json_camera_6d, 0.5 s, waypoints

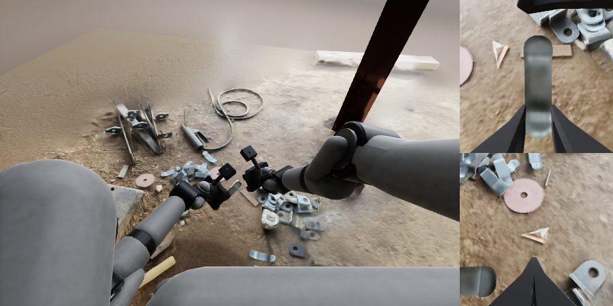R 61 88 844, -43 9 90, 80 -42 42, 0. L -16 149 809, 50 24 83, 62 57 -54, 23. Base. Camera 787, 1 -70 -72
{"right": {"position": [0.061, 0.088, 0.844], "rotation": [-0.422, -0.901, -0.106, 0.800, -0.424, 0.424], "gripper": 0.000}, "left": {"position": [-0.016, 0.149, 0.809], "rotation": [0.605, -0.784, -0.140, 0.618, 0.573, -0.538], "gripper": 0.023}, "base": [0.000, 0.000, 0.000]}

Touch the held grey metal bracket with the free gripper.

{"right": {"position": [0.059, 0.092, 0.843], "rotation": [-0.423, -0.900, -0.110, 0.797, -0.426, 0.429], "gripper": 0.000}, "left": {"position": [-0.017, 0.146, 0.810], "rotation": [0.596, -0.790, -0.145, 0.623, 0.568, -0.537], "gripper": 0.000}, "base": [0.000, 0.000, 0.000]}
